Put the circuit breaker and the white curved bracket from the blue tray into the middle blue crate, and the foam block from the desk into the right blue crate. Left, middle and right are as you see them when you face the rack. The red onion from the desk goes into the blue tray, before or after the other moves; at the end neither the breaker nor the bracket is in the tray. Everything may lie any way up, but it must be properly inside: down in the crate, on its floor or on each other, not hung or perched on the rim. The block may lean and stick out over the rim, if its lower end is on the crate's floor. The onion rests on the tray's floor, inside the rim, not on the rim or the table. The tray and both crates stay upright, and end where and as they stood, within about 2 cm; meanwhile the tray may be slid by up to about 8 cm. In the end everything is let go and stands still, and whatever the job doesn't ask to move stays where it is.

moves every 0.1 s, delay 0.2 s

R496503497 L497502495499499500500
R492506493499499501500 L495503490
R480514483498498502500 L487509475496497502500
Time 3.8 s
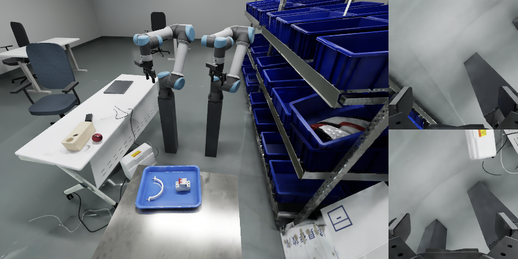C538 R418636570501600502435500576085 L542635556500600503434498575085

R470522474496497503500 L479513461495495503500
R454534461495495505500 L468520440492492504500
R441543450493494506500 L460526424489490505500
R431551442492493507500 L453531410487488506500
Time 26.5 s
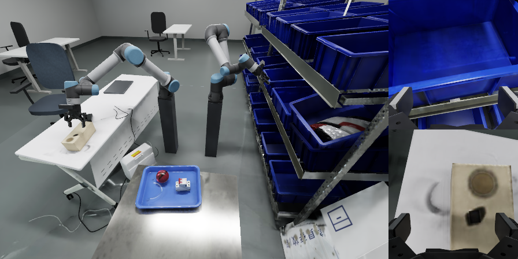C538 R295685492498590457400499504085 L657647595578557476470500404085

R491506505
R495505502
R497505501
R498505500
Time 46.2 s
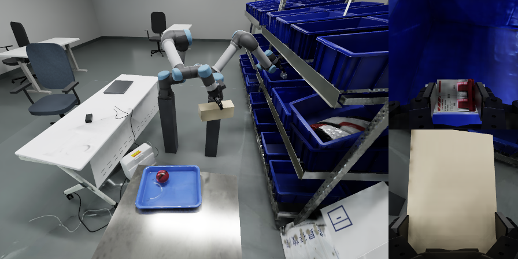C538 R546659517541591509522500403079 L749673716575566504505500400039

L529545498499500512490
L522544498500500512490
L517543498500500511490
L513537499500500510490
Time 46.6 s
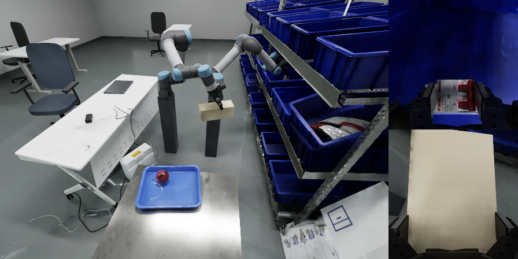C538 R546659517541591509522500403079 L756682716569573503505500400039

L509532499500500508490
L506524500500500506490
L503517500500500504490
L502512500500501502528
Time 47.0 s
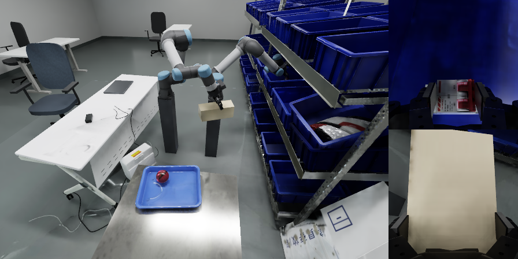C538 R546659517541591509522500403079 L759690715563578503505500400039

L501509500500501502528
L500507500500501501528
L500506500500500501528
L500505500499500501528
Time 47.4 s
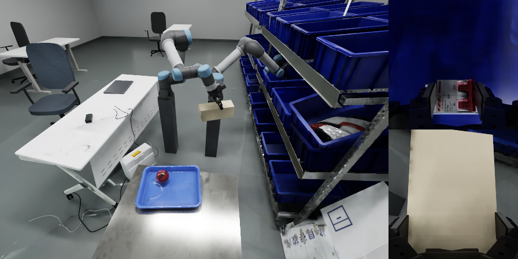C538 R546659517541591509522500403079 L759691715562578503505500400039

L500504500499500500513
L500503500
hold
hold
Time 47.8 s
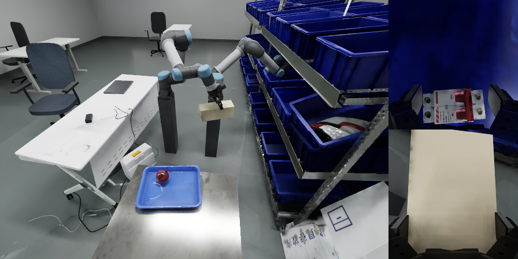C538 R546659517541591509522500403079 L759693715561579503504500400066

hold
L499499502
hold
hold
hold
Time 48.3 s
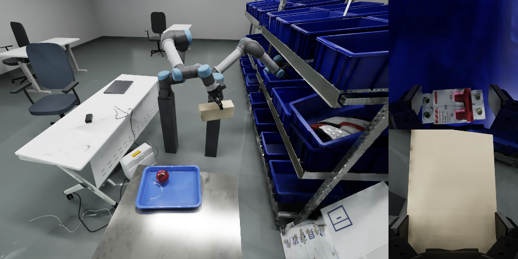C538 R546659517541591509522500403079 L760693715562579502505500400067

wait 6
L497494499501500499500
L495488499501500497500
L486473499501500492500
L478459498501500488500
L458446499501501484500
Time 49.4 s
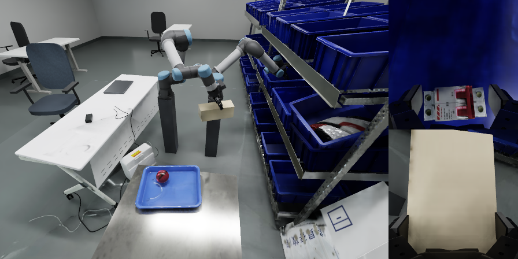C538 R546659517541591509522500403079 L758692715563578503505500400067

L441437499501501481500
L418438500501502481500
L402441500501503481500
L390447494500504484518
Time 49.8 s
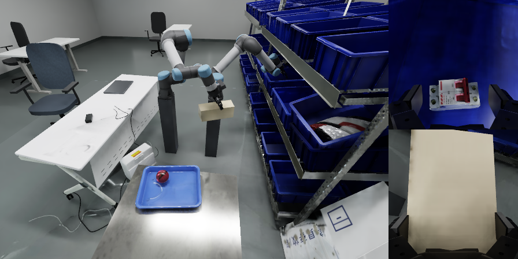C538 R546659517541591509522500403079 L748680715572569503504500400067

L383451489500505486518
L380456477500506490518
L380459468500507493518
L383462455501508496510
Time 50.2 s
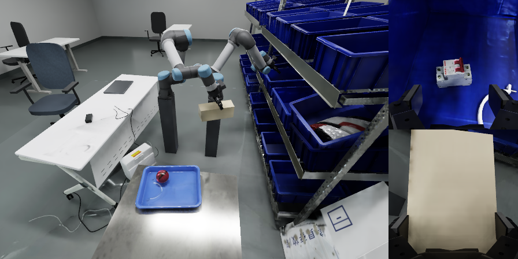C538 R546659517541591509522500403079 L721667714581559500501499400074

L387463444501508499500
L397466429501507502500
L406467418501506505500
L422470403501505509500
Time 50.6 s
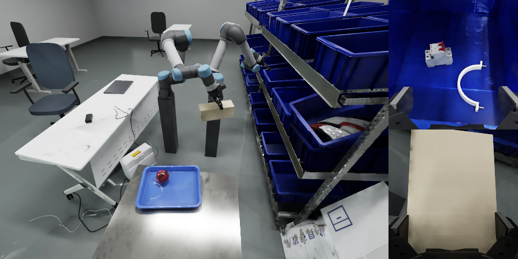C538 R546659517541591509522500403079 L694658703582557496495500400084

L435473394501503512500
L445475386501502515500
L452477382501501516500
L456478380502501517500
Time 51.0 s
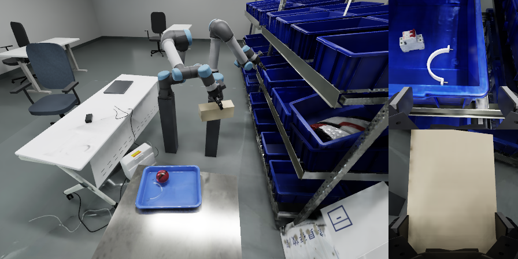C538 R546659517541591509522500403079 L676650679577564493491500400084

L457478380502500517500
L456479380502500518500
L455480380502499518500
L452482381502499519500
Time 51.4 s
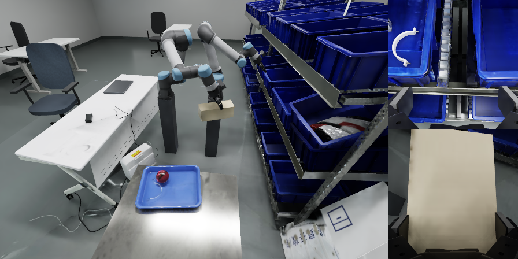C538 R546659517541591509522500403079 L665645650566574493491499400084

L449482381501498520500
L444485383501497522500
L441487384500496524500
L436492386500495526500
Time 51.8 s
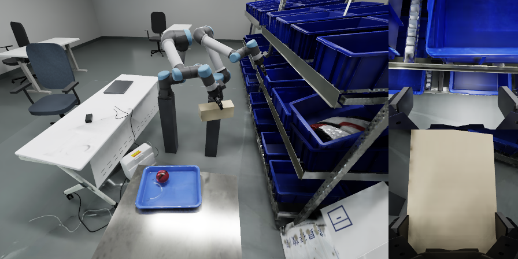C538 R546659517541591509522500403079 L654642620553585495492499400084

L432495387499494527500
L427501389499493529500
L423505391499492531500
L418509394498491533500
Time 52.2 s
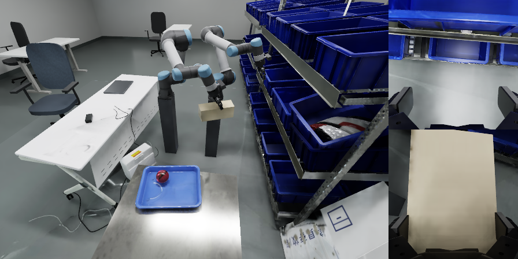C538 R546659517541591509522500403079 L637641590530595496498496400084

L414513397498490535500
L412516399498489536500
L410518401498489537500
L412518404498489537500
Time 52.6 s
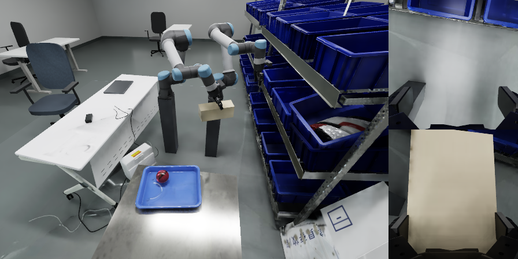C538 R546659517541591509522500403079 L620643568506600495506495400084

L414518407497489536500
L421516415497490532500
L429515423498490529500
L440512435498492525500
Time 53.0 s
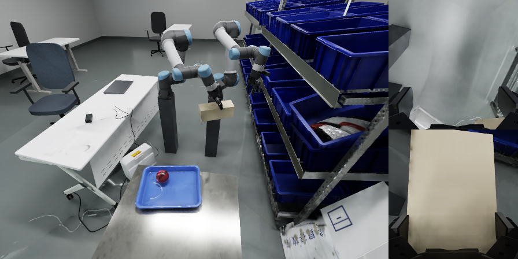C538 R546659517541591509522500403079 L599648546477597492517496401084

L450510445499493521500
L462507458499495516500
L472505468499497511500
L482502479499498507500
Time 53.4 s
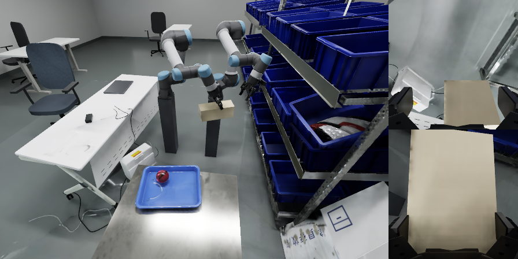C538 R546659517541591509522500403079 L585651531458590489524499403084

L489501486499499504500
L494500492
L496499494
L498499496
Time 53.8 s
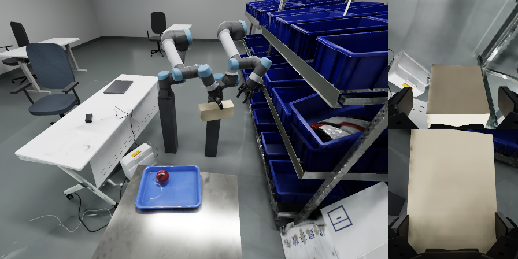C538 R546659517541591509522500403079 L581652527453588488526500403084

L498499497
L499499497
L499499498
hold
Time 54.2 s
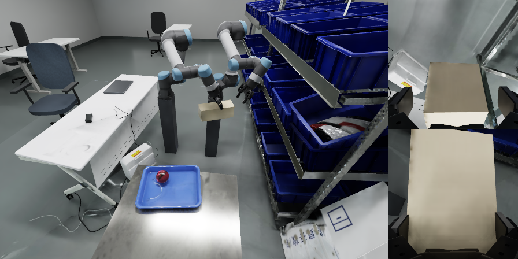C538 R546659517541591509522500403079 L581652526453587487526500403084

hold
hold
hold
hold
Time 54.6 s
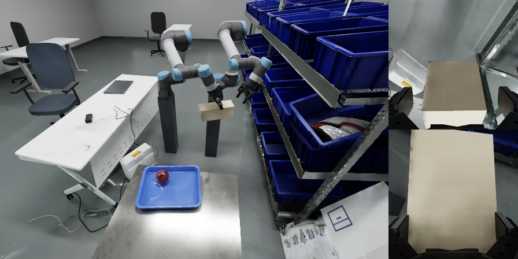C538 R546659517541591509522500403079 L580652525453588487526500403084

L499503500501500498500
L497506500502500496500
L492512499504501491500
L488517499505501487500
L485518499505501486500
L482516498505501487500
L481512498503501491500
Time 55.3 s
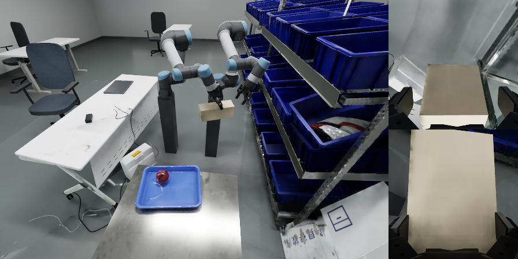C538 R546659517541591509522500403079 L578655525460591490525501403084

L479508497502500494500
L480505498501500497500
L482502498
L487501499
